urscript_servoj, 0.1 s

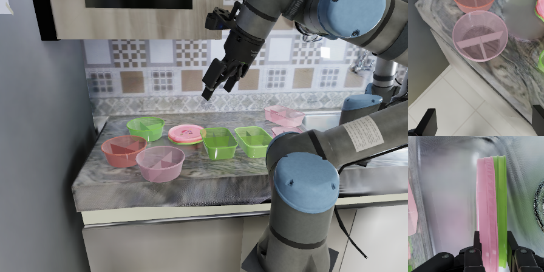R joints -185 -113 -138 -50 140 -40, 41 -596 -16, 78 27 -56, -53 -19 -83, 23. L joints -61 -28 -132 -85 77 25, 262 227 309, 49 0 -87, 0 -100 -1, 87. Camera -108 779 492, 54 -74 -41, -80 -59 0
servoj([-3.2355, -1.9690, -2.4136, -0.8731, 2.4358, -0.7018]) # right
rq_move(187) # right
servoj([-1.0638, -0.4816, -2.2998, -1.4768, 1.3355, 0.4439]) # left
rq_move(1) # left

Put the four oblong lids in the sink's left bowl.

servoj([-3.1836, -2.0254, -2.4636, -0.6432, 2.3645, -0.5749]) # right
rq_move(74) # right
